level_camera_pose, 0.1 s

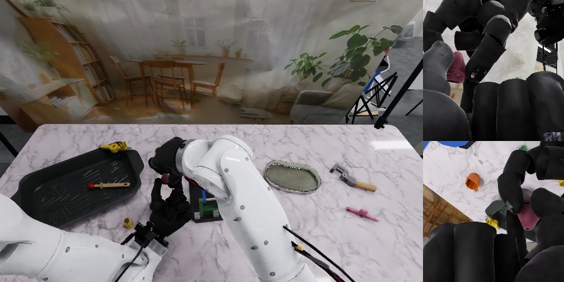R -114 507 338, -26 95 -19, 50 -4 -87, 23, tips -16 -132 186, -1 -166 193, -24 -135 99, -2 -129 88, 10 -129 84. L -113 502 333, -30 -67 68, 89 7 46, 23, tips -13 139 197, -1 165 187, -23 135 90, -9 132 79, 7 126 76. Camera 705, 0 73 68, 100 -1 0
R472627335474595481550496413023t500500500i500500500m500500500r500500500l500500500 L472625333470433568589507546023t500500500i500500500m500500500r500500500l500500500

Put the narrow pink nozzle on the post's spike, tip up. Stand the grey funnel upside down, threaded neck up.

R472627335474595481550496413007t499500500 L472625333470433568589507546034t498498501i499502502
